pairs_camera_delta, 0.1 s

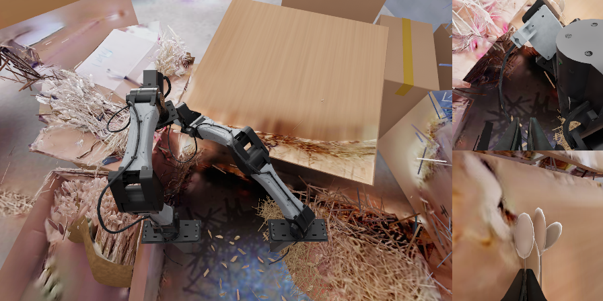R -165 -142 1145, -19 -30 94, 31 -92 -23, 2. L -212 -103 891, -3 12 99, 91 -42 7, 8. Camera 1455, 1 -47 -88

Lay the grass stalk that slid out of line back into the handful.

R: position x=+1 y=+0 z=+1 rotation rx=+0.2 ry=+0.5 rz=-0.1 grip=+18 | L: position x=+0 y=-3 z=-7 rotation rx=-0.1 ry=+0.0 rz=+0.0 grip=+1
